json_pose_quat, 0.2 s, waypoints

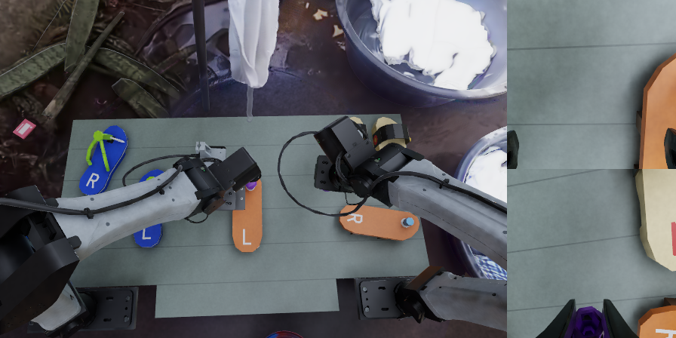R 260 -186 203, 30 4 -95, -13 -99 -8, 18. L 235 75 162, 25 5 -97, -2 -100 -6, 97. Camera 55 3 883, 31 -3 -95, -3 -100 2
{"right": {"position": [0.260, -0.186, 0.203], "rotation": [0.031, -0.986, 0.070, -0.147], "gripper": 0.018}, "left": {"position": [0.235, 0.075, 0.162], "rotation": [0.027, -0.992, 0.012, -0.124], "gripper": 0.097}}

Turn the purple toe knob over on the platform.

{"right": {"position": [0.264, -0.165, 0.172], "rotation": [0.065, -0.989, 0.107, 0.083], "gripper": 0.000}, "left": {"position": [0.235, 0.075, 0.163], "rotation": [0.029, -0.992, 0.006, -0.126], "gripper": 0.098}}
